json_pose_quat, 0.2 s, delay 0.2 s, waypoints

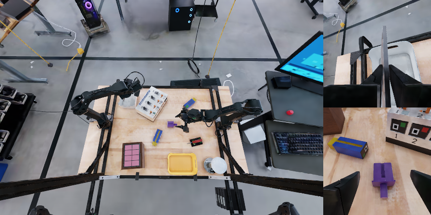R 10 -95 96, 1 81 -59, 100 -2 0, 71. L 240 283 194, 65 24 -72, -7 -93 -37, 6. Camera -296 20 1054, 40 0 -91, 1 -100 0
{"right": {"position": [0.010, -0.095, 0.096], "rotation": [0.319, -0.636, -0.625, -0.321], "gripper": 0.071}, "left": {"position": [0.240, 0.283, 0.194], "rotation": [0.164, -0.922, 0.099, -0.336], "gripper": 0.006}}

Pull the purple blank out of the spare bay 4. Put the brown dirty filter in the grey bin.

{"right": {"position": [0.010, -0.095, 0.095], "rotation": [0.325, -0.632, -0.624, -0.325], "gripper": 0.072}, "left": {"position": [0.241, 0.301, 0.191], "rotation": [0.204, -0.915, 0.082, -0.340], "gripper": 0.000}}
